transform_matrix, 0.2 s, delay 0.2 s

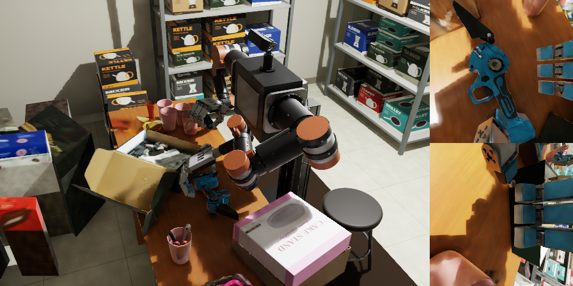R 200 -289 134, 37 17 -91, -93 7 -36, 6, tips -98 -72 131, -84 -88 117, -57 -99 109, -32 -116 106. L 344 131 134, -32 25 -91, 93 29 -24, 80, tips -101 54 142, -121 151 144, -91 163 142, -62 177 139. Camera 786 1472 1305, -28 -78 -56, -94 34 0
right matrix: -0.002 -0.930 0.368 0.200 -0.983 0.069 0.170 -0.289 -0.183 -0.361 -0.914 0.134; gripper: 0.006; thumb: -0.098 -0.072 0.131; index: -0.084 -0.088 0.117; middle: -0.057 -0.099 0.109; ring: -0.032 -0.116 0.106
left matrix: -0.202 0.925 -0.320 0.344 0.923 0.289 0.252 0.131 0.326 -0.245 -0.913 0.134; gripper: 0.080; thumb: -0.101 0.054 0.142; index: -0.121 0.151 0.144; middle: -0.091 0.163 0.142; ring: -0.062 0.177 0.139

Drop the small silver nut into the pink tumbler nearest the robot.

right matrix: 0.027 -0.928 0.371 0.222 -0.994 0.016 0.112 -0.371 -0.109 -0.371 -0.922 0.154; gripper: 0.007; middle: -0.056 -0.099 0.109; ring: -0.032 -0.115 0.106
left matrix: -0.202 0.925 -0.321 0.343 0.924 0.289 0.251 0.131 0.325 -0.246 -0.913 0.134; gripper: 0.082; thumb: -0.101 0.055 0.141; index: -0.121 0.150 0.144; middle: -0.091 0.162 0.142; ring: -0.062 0.176 0.139
